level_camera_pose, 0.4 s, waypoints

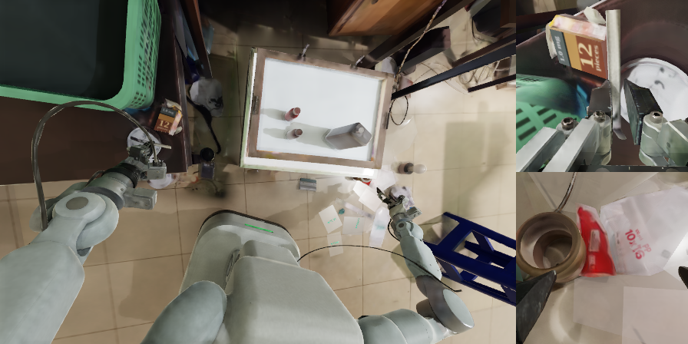R 929 933 -203, 27 82 51, 88 0 -48, 100. L -250 598 44, 6 84 53, -27 53 -81, 12. Camera 1089, 15 99 -8, 99 -15 0
R732733199527582551588500452100 L438650261506584553473553419012

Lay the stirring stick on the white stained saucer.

R732733199527582551588500452101 L431659260503586552466549420000
